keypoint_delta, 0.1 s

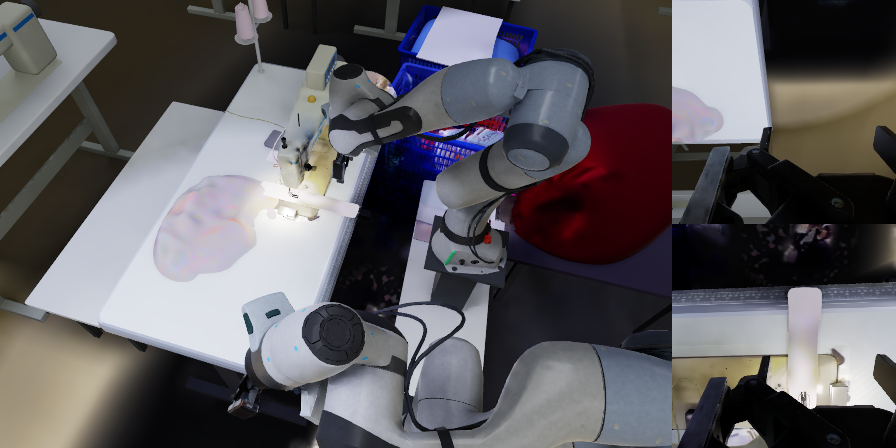R 25 1002 877, 0 100 0, -30 0 -95, 87. L -153 789 237, -44 89 14, -29 0 -96, 88. Camera 1184, 0 82 57, 100 0 0

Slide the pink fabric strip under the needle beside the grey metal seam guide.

R500502499502500505500500496
